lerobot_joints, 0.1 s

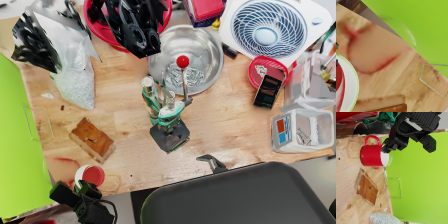R joints 40 -33 24 -103 1 -27 31, 136 -29 161, 34 92 -21, 94 -34 0, 107. L joints 53 22 -2 -124 52 9 52, 183 354 87, 47 43 -77, 67 -74 -1, 12. Camera 164 40 950, 25 -5 -97, -21 -98 0
{"right_j1.pos": 40.0, "right_j2.pos": -32.5, "right_j3.pos": 24.3, "right_j4.pos": -103.0, "right_j5.pos": 0.6, "right_j6.pos": -27.5, "right_j7.pos": 30.8, "right_grip.pos": 100, "left_j1.pos": 52.7, "left_j2.pos": 21.7, "left_j3.pos": -2.4, "left_j4.pos": -124.1, "left_j5.pos": 51.6, "left_j6.pos": 9.1, "left_j7.pos": 52.4, "left_grip.pos": 12}

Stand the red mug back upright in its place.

{"right_j1.pos": 40.0, "right_j2.pos": -32.5, "right_j3.pos": 24.3, "right_j4.pos": -103.0, "right_j5.pos": 0.6, "right_j6.pos": -27.5, "right_j7.pos": 30.8, "right_grip.pos": 100, "left_j1.pos": 52.4, "left_j2.pos": 21.6, "left_j3.pos": -2.5, "left_j4.pos": -123.5, "left_j5.pos": 51.4, "left_j6.pos": 8.7, "left_j7.pos": 52.0, "left_grip.pos": 0}
